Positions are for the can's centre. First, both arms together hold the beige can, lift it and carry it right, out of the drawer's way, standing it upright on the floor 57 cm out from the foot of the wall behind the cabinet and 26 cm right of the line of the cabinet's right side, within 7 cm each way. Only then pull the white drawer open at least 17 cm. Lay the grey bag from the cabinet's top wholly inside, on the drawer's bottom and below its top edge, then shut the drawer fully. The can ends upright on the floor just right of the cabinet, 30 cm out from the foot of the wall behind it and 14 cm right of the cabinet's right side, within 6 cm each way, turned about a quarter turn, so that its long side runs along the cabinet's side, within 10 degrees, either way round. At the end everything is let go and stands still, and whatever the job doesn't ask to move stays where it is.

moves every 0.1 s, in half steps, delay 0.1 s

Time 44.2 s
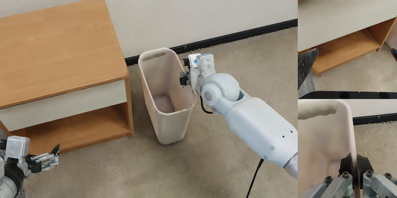C558 R524739430474567569595506530007e598680305 L427701346511558581599500487101e387604218

R502494505
R502494505
R502494505
R502494505
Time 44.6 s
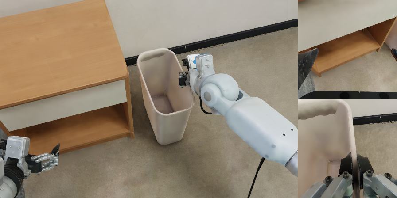C558 R523739430474567569595506530007e599679306 L427701346511558581599500487101e387604218

R503496503
R501496503
hold
hold
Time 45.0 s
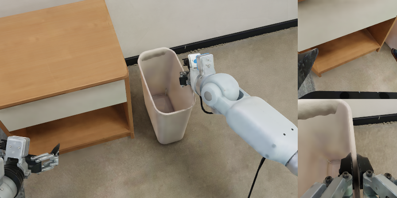C558 R524739430474567569595506530007e599679306 L427701346511558581599500487101e387604218

hold
R498500499500500500522
R498500499500500500522
R501496498500500500540
R501492496500500500529e516482510
R506458489498500499524e532474512
